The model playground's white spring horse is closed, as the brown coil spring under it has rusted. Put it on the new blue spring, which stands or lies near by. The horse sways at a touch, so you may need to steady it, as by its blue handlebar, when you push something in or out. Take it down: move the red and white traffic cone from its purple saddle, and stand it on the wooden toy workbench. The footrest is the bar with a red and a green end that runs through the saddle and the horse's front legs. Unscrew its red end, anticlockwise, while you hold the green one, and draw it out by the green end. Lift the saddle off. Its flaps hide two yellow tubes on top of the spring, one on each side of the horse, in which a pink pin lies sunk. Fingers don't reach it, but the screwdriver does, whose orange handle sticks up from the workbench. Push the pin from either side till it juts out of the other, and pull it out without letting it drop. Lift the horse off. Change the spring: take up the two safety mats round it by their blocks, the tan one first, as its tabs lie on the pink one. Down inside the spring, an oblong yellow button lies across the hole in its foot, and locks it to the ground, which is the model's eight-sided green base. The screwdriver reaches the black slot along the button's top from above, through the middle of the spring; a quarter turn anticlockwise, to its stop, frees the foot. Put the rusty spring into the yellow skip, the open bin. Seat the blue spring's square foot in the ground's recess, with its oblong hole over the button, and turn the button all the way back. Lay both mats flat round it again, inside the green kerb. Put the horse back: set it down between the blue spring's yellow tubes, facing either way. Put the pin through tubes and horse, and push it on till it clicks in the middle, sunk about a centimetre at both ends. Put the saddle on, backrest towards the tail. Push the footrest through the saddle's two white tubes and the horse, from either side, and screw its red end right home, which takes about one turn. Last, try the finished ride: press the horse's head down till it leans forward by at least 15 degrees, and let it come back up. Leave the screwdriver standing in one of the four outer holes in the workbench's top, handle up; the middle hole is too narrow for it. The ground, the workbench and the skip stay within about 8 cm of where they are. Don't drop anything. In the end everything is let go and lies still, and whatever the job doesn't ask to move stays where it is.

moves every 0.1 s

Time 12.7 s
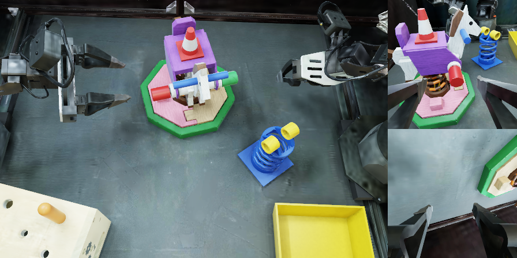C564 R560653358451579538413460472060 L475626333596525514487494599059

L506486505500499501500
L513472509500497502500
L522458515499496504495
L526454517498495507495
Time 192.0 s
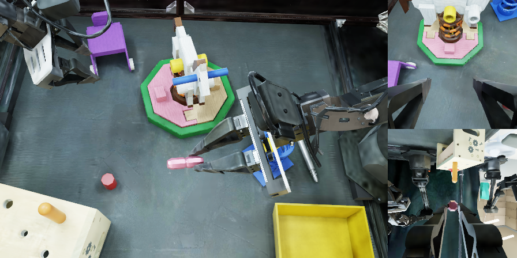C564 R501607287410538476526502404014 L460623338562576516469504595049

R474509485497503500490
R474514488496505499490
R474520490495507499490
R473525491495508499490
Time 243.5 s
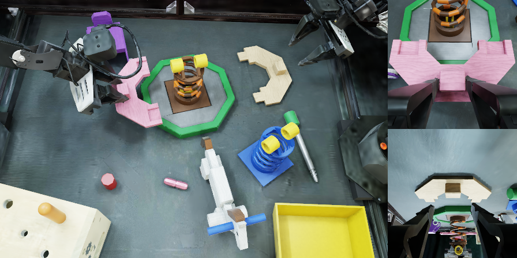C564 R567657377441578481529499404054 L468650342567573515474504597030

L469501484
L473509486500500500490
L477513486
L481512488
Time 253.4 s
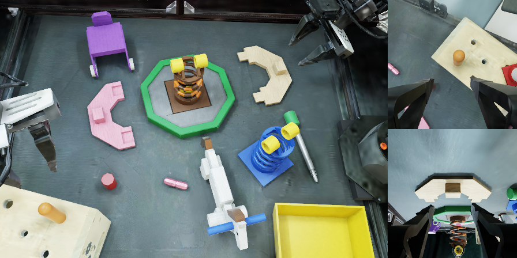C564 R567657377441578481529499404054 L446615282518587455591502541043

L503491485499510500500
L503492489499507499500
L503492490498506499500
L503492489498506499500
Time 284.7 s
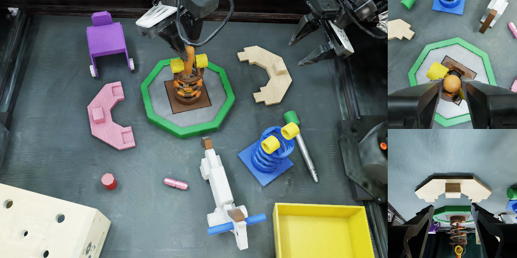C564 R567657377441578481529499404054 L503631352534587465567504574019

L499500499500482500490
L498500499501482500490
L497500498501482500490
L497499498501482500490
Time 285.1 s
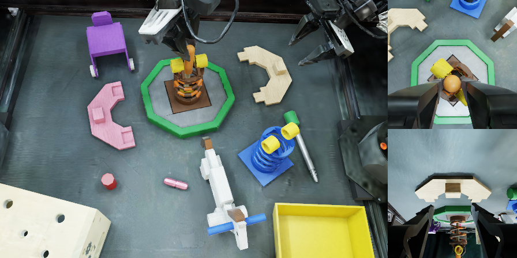C564 R567657377441578481529499404054 L504632353542587474547504588019

L497500498501482500490
L497500497501482500490
L497500496501482500490
L497500496501482500490
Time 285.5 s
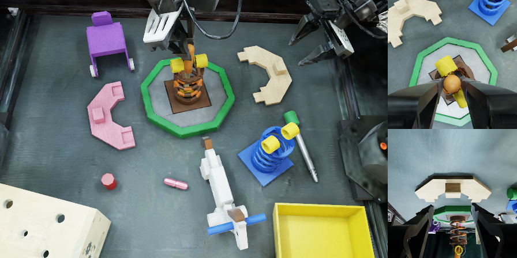C564 R567657377441578481529499404054 L504632354547587485525504597019

L497500495500482500490
L497501495500483500490
L497501494500490500490
L498501493501497500490
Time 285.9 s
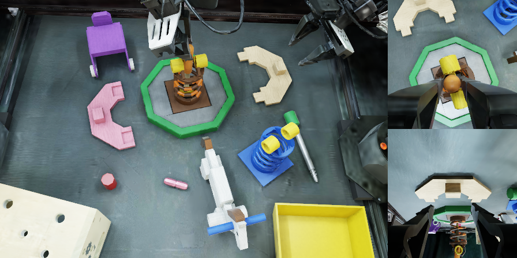C564 R567657377441578481529499404054 L504632354549587493507504600019

L497502494
L497503495
L500500500
L500500500
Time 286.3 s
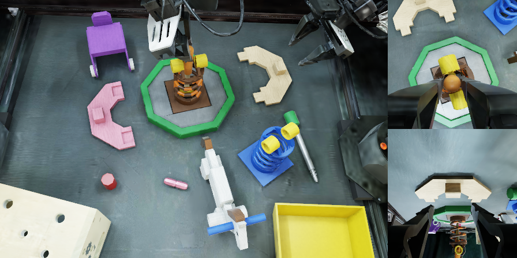C564 R567657377441578481529499404054 L504632354549587494506504600019

hold
hold
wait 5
L500501499500492500490
L499502500500485500490
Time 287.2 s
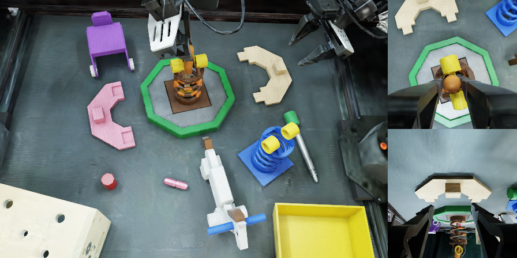C564 R567657377441578481529499404054 L504632354549587495503504600019

L499504498500481500490
L498501498501480500490
L498501498501480500490
L498502497501481500490
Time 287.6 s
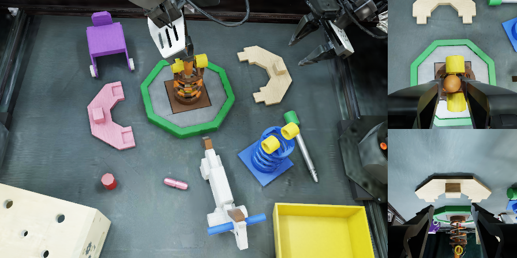C564 R567657377441578481529499404054 L505633355549587508474505596019

L498501496501481500490
L498502497502481501490
L498502496502481501490
L498503496501481501490
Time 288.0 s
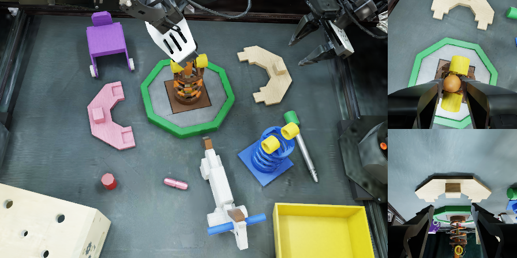C564 R567657377441578481529499404054 L504633355546586520453506588019

L498504496501481501490
L499505496501481502490
L500504496501481502490
L500504495501481502490
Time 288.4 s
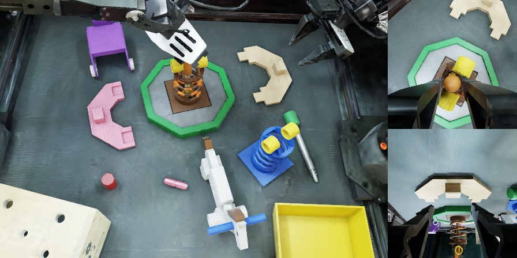C564 R567657377441578481529499404054 L504633356539586532429506571019

L500505495501481502490
L500505495501481502490
L500505495500480502490
L500505495500480501490
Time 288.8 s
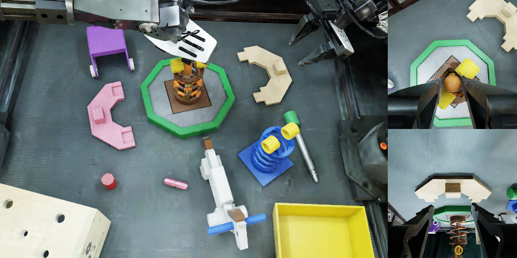C564 R567657377441578481529499404054 L504633356530586541414506550019

L500504494500480501490
L500504494500480502490
L501504494500480502490
L500504494500480502490
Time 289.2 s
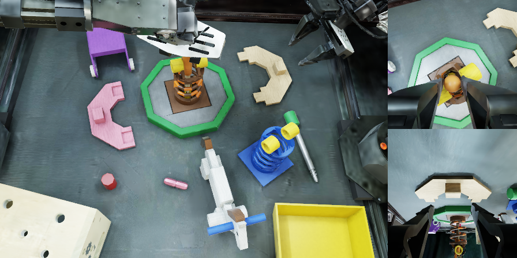C564 R567657377441578481529499404054 L504633357518587546404506526019

L500503493501480501490
L501503493500480501490
L501502493500480501490
L501502493500480501490
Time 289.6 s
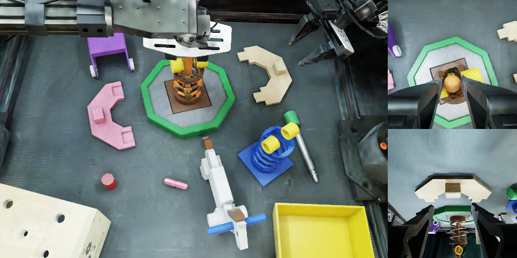C564 R567657377441578481529499404054 L503633357505587549400506500019

L501503494500488501490
L500500500500500500490
L500500500500500500490
hold
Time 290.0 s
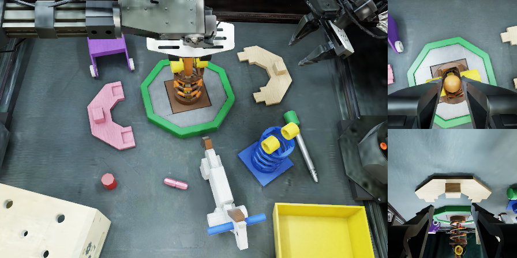C564 R567657377441578481529499404054 L504633357503587549400506495019

hold
hold
hold
L500500500500496500490
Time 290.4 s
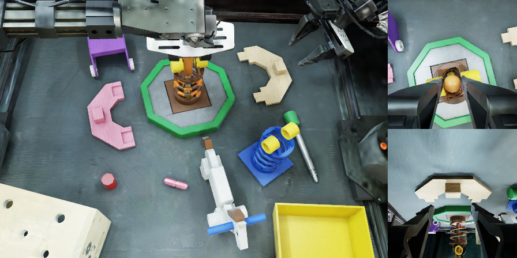C564 R567657377441578481529499404054 L504633357502587549400506494019

L500499500500494500490
L500500500500500500490
L500500500500500500490
hold
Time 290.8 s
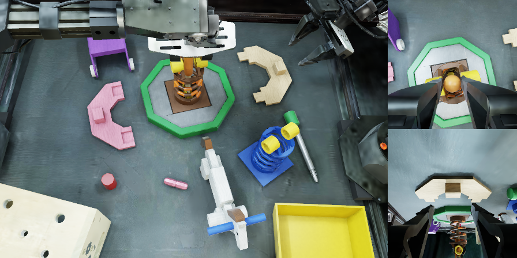C564 R567657377441578481529499404054 L504633357501587549400505492019

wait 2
L497502501
L494505501500500502490
L495501501500506502490
L496495501499511502490
